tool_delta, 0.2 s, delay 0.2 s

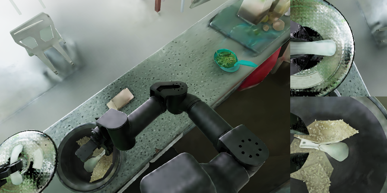R -199 881 75, -20 95 -25, -78 0 62, 37. L -506 732 7, -9 93 36, 97 0 22, 24. Camera 1010, 0 93 37, 100 0 0

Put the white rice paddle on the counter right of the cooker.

R498501511499499502501 L500500500500500500476
